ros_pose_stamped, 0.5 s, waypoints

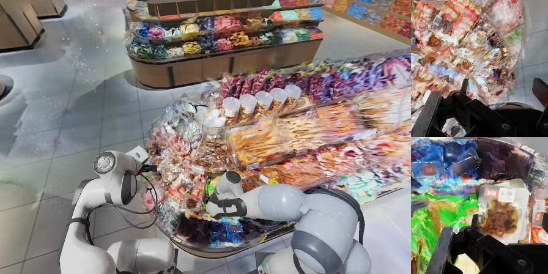R 296 21 156, 0 22 -98, -3 97 22, 87. L 344 367 443, 45 -1 -89, -3 100 -3, 88. Camera -94 57 1214, 65 2 -76, 4 -100 0
right_pose: {position: {x: 0.2956, y: 0.0212, z: 0.1563}, orientation: {x: -0.016, y: 0.994, z: 0.111, w: 0.001}}
right_gripper: {position: 0.0874}
left_pose: {position: {x: 0.3439, y: 0.3667, z: 0.4433}, orientation: {x: -0.015, y: 0.972, z: -0.009, w: 0.232}}
left_gripper: {position: 0.0880}

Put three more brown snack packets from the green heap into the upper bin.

right_pose: {position: {x: 0.2902, y: 0.0190, z: 0.1415}, orientation: {x: -0.017, y: 0.994, z: 0.110, w: 0.002}}
right_gripper: {position: 0.0880}
